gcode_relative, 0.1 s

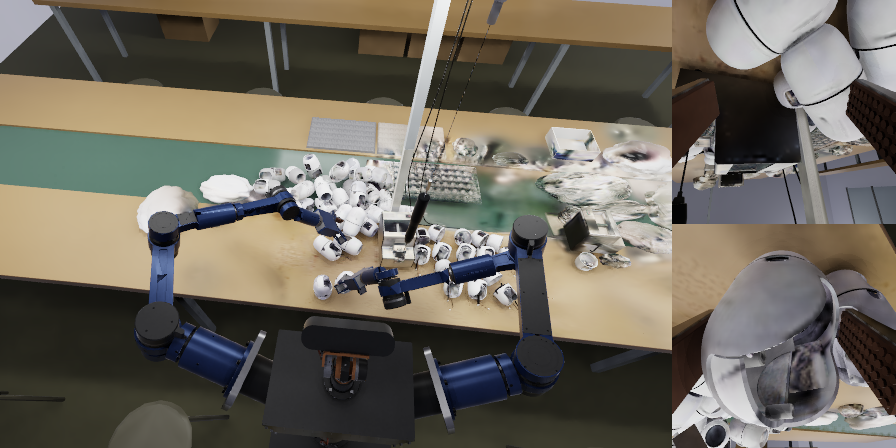R 355 -1 101, 30 33 -90, -64 76 6, 68. L 555 16 132, 33 -55 -77, 90 44 8, 73. Camera -183 19 1285, 55 3 -83, 9 -100 3

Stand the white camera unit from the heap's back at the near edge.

T1 G91 G1 X-0.7 Y0.1 Z-2.5 A-1.4 B0.5 C1.2 S57.9
T2 G91 G1 X2.8 Y-0.7 Z-1.5 A0.1 B0.4 C3.2 S75.0
